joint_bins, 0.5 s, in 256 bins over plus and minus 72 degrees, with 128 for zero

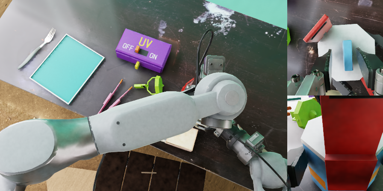R joints -36 61 1 71 26 -7 -40, 643 -53 39, 57 77 -30, 81 -59 1, 78. L joints -23 -87 61 -59 -154 23 -77, 638 -52 85, 27 5 -96, 16 -99 0, 30. Camera 368 34 863, 28 8 -96, 28 -96 0

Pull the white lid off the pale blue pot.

128 128 128 128 128 128 128 152 128 127 128 129 128 128 128 0
